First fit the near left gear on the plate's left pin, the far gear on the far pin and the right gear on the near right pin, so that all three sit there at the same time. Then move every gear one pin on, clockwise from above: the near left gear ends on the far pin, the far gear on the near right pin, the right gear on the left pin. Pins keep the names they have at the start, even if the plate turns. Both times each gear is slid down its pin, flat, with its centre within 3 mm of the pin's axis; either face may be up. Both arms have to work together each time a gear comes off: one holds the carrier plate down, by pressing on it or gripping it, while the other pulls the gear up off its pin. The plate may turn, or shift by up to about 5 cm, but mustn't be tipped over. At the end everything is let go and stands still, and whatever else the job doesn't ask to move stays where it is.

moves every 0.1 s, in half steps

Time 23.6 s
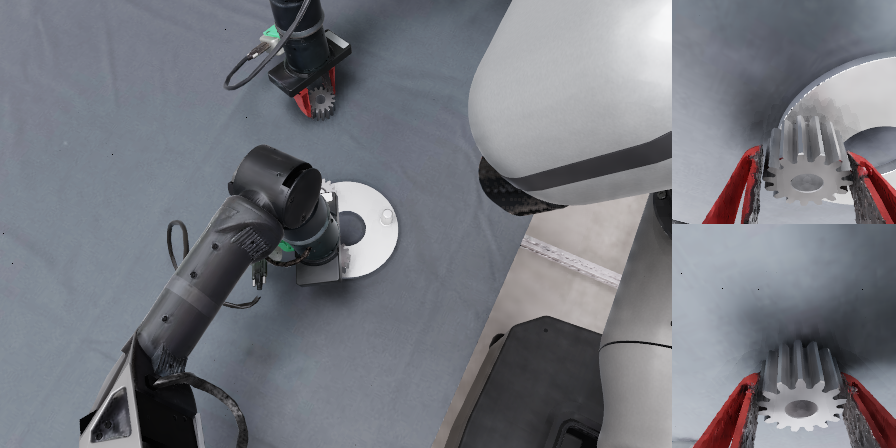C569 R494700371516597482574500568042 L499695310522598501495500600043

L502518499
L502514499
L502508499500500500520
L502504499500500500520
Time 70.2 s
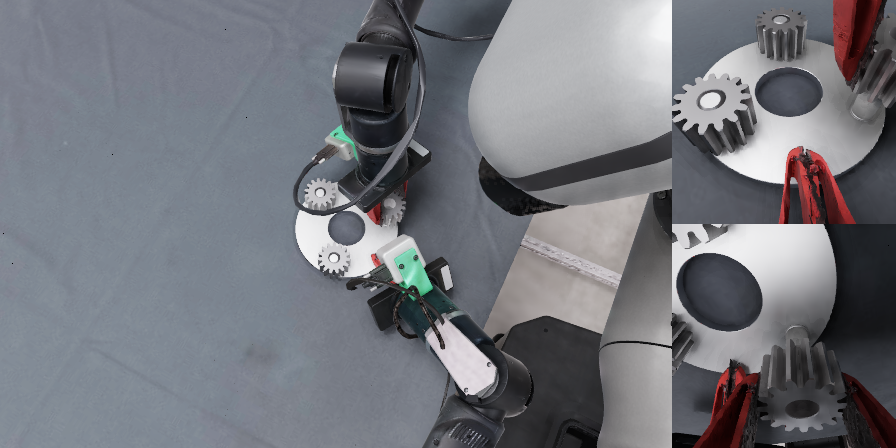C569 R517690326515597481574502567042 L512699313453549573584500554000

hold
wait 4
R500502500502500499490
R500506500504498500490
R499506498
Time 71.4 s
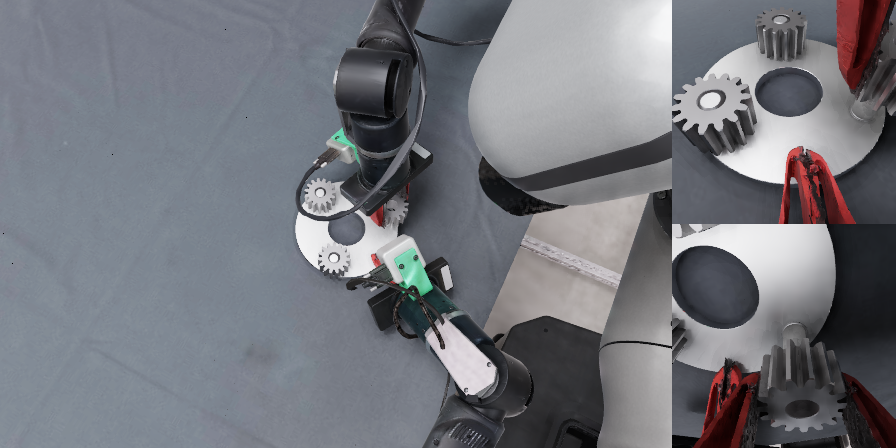C569 R518691326516597482573500568042 L512699313453549573584500554000

R498508501
R498510501
R498514501
R498512501
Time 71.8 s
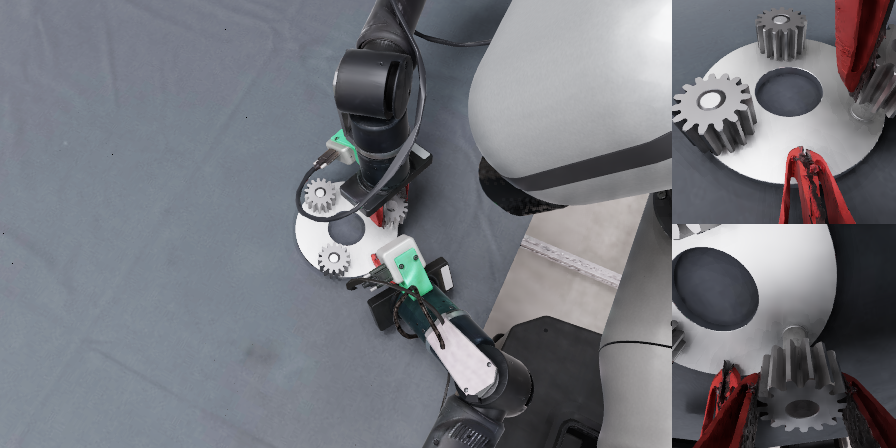C569 R518692326516597483572501569042 L512699313453549573584500554000

R498510501
R498510501
R498510501
R498510501
R498510501
R498510501
R498510501
R498510501
R498510501
R498510501
R498510501
R498510501
R498498501
R498488501
R499484503496504500490
R499480503492502502490
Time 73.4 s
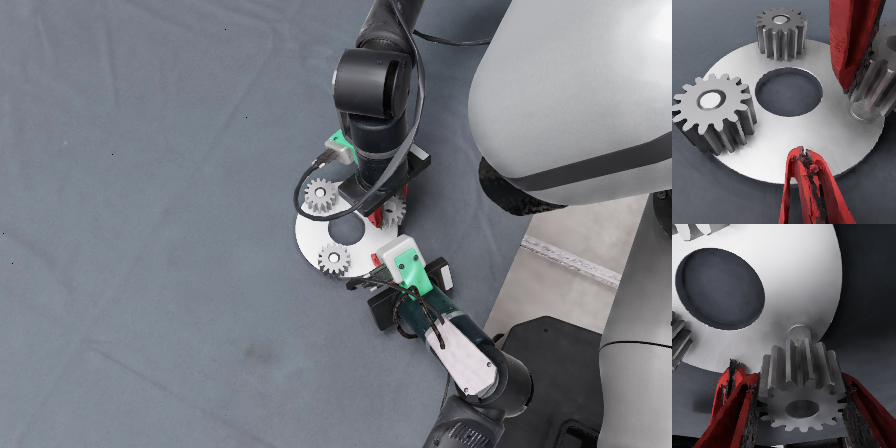C569 R517691326515597481574502568042 L512699313453549573584500554000

R500488504
R502500504502500499490
hold
hold
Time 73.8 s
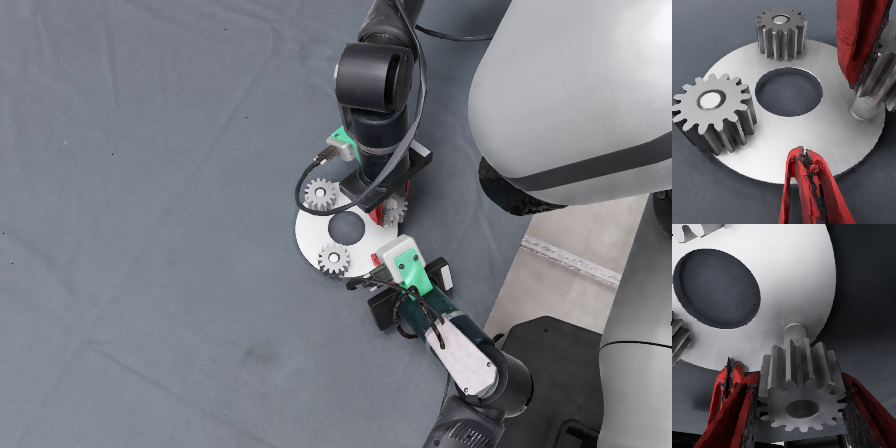C569 R518691326515597480574502568042 L512699313453549573584500554000

R500496500
R500496500
R498496501
R498496501
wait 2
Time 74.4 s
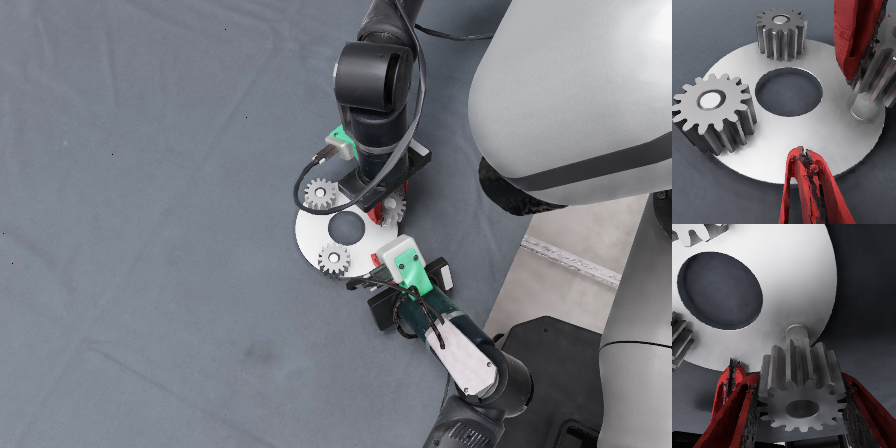C569 R518690326515597481574502567042 L512699313453549573584500554000

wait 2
R500502500502498499490
R500504500506498499490
R501504497
R501506497
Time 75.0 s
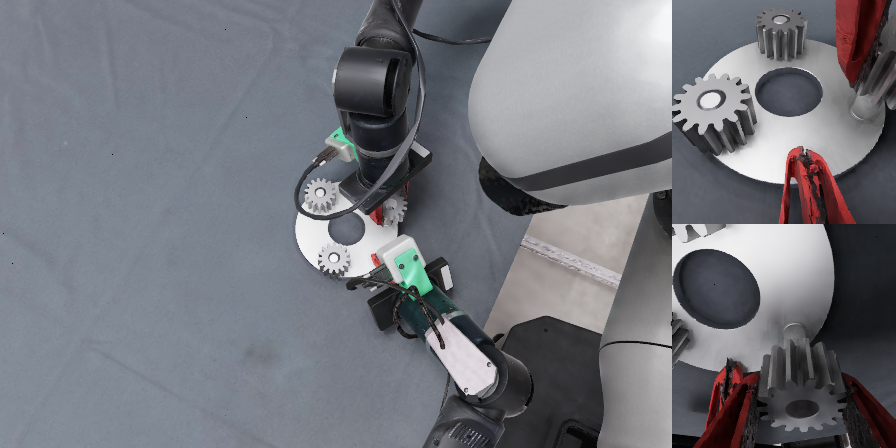C569 R518690326516597483573500568042 L512699313453549573584500554000

R502508499
R500508500
R500508500
R500508500
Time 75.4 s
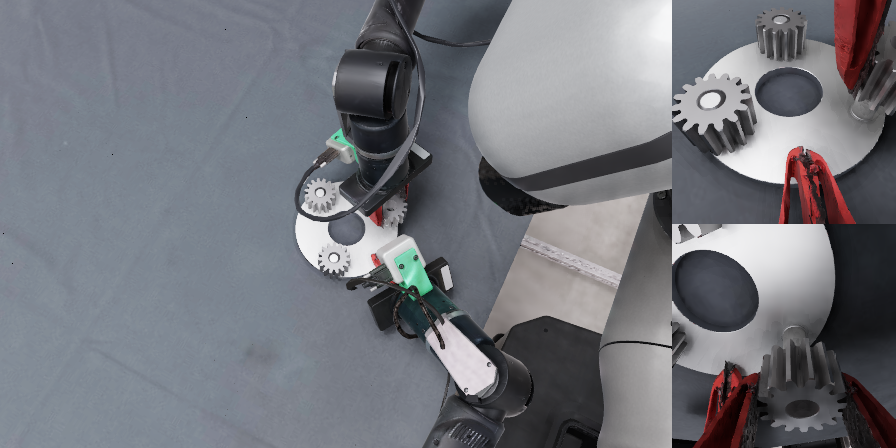C569 R518691326516597483573500568042 L512699313453549573584500554000

R500510500
R500512500
R498510501
R501510502
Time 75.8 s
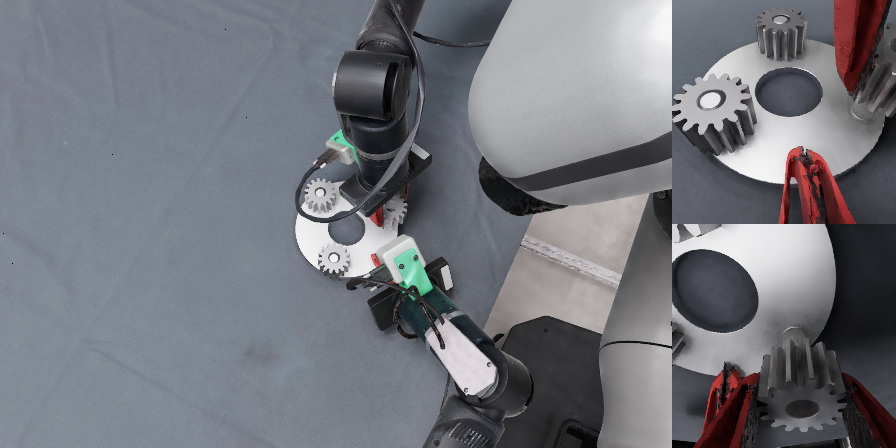C569 R518692326516597483573500569042 L512699313453549573584500554000

R501510502
R498510501
R500510500
R501510502
R499510503
R498510501
R499510503
R501510502
R498510501
R498510501
R500510500
R501498502
R501488502
R499484503494502501490
R499482503490502503490
R503492505496500502490
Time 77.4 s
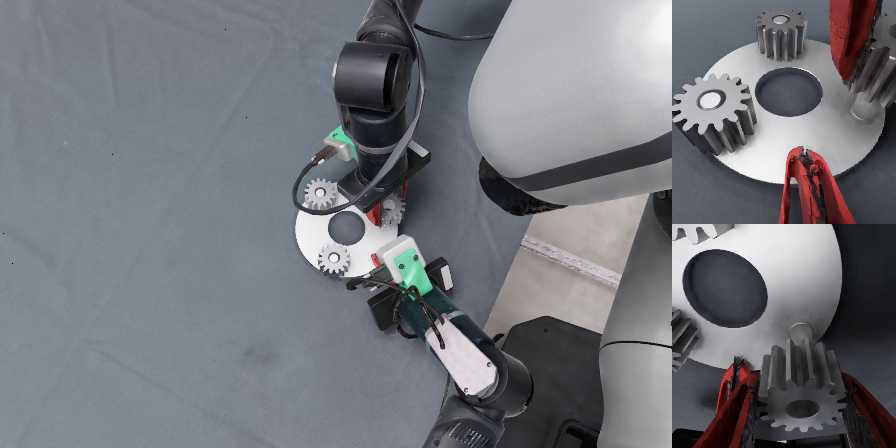C569 R517690326514597480574503567042 L512699313453549573584500554000

R505502504504498498490
hold
R500500496
hold
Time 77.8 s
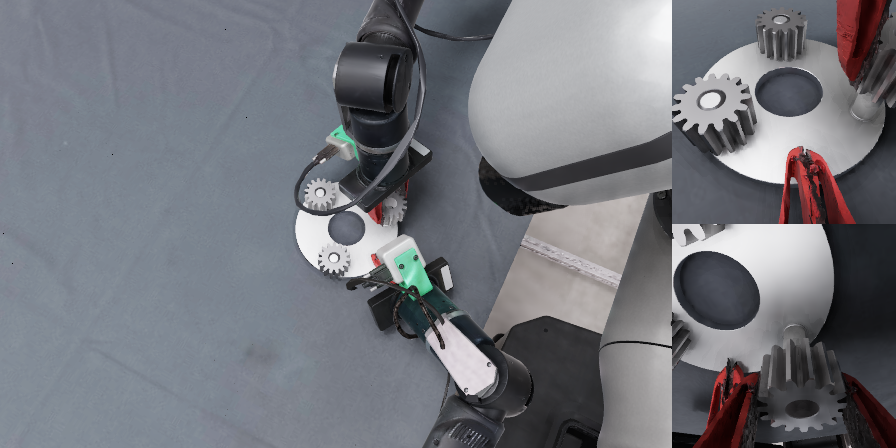C569 R518690327515597481574501568042 L512699313453549573584500554000

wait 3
R499500498
R499502498504498500490
R499504498
R500504496
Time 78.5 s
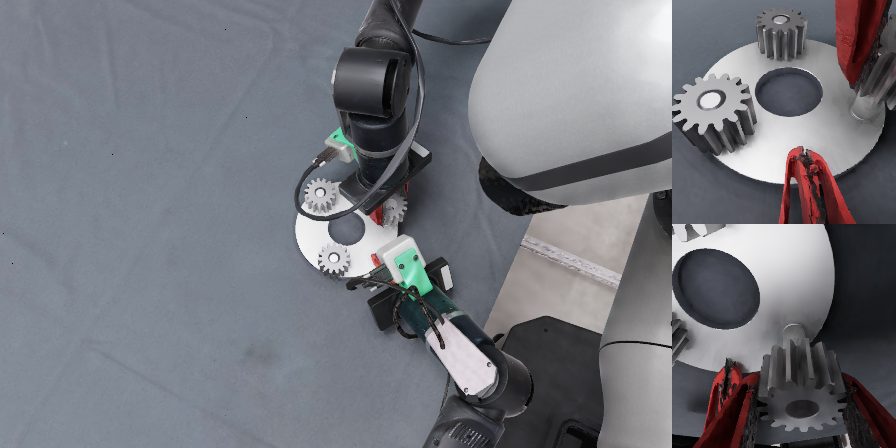C569 R518691326516597483573500569042 L512699313453549573584500554000

R501506497
R500508500
R501508502
R500506500
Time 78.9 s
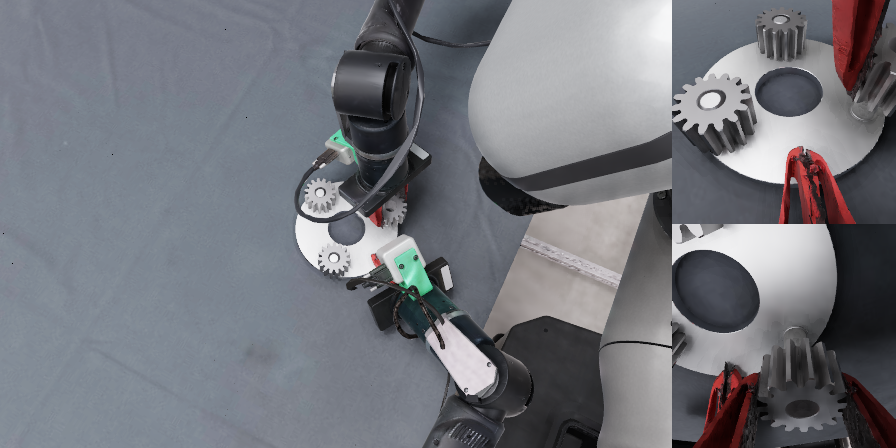C569 R518692326516597483573500569042 L512699313453549573584500554000

R500508500
R500512500
R500510500
R500508500
